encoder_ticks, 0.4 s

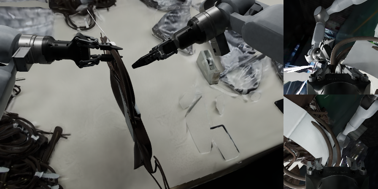R joints -106 -60 66 79 -51 41 76, 448 3 607, -25 92 -29, -69 4 72, 70. L joints -21 -40 38 -75 -57 -46 70, 497 42 613, -15 -99 -8, -31 12 -94, 22. Camera 95 44 1008, 54 -9 -83, -16 -99 0
845,1368,2801,2946,1467,2519,2916,70,1808,1598,2476,1200,1400,1527,2844,22

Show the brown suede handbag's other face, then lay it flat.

827,1318,2807,2953,1500,2489,2908,70,1808,1598,2476,1200,1400,1527,2844,0
